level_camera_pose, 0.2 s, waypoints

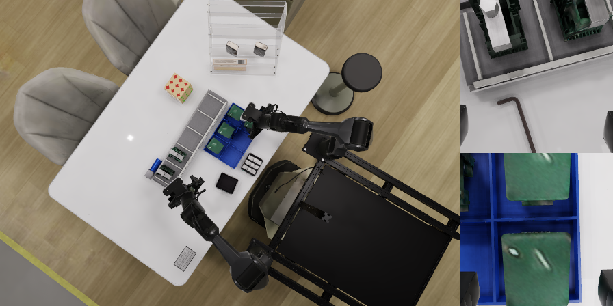R 105 1075 192, -29 94 19, 53 0 85, 69. L -184 1028 -78, -31 88 36, 77 1 64, 79. Camera 1187, 0 100 5, 100 0 0
R526769298471594519553500585069 L454757231469588536577501564079

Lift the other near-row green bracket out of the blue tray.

R528770296473595518553499585069 L454756227469588536579503561080
